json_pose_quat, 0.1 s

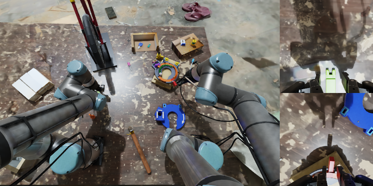R 400 -258 139, 22 14 -97, -51 86 0, 24. L 380 287 16, 0 0 -100, -4 100 0, 45. Camera 82 12 780, 36 -3 -93, -1 -100 2
{"right": {"position": [0.400, -0.258, 0.139], "rotation": [0.126, -0.262, 0.956, 0.037], "gripper": 0.024}, "left": {"position": [0.380, 0.287, 0.016], "rotation": [0.001, -0.021, 1.000, 0.000], "gripper": 0.045}}

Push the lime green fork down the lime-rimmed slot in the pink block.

{"right": {"rotation": [0.126, -0.262, 0.956, 0.036]}, "left": {"position": [0.380, 0.286, 0.015], "rotation": [0.000, -0.021, 1.000, 0.001], "gripper": 0.042}}
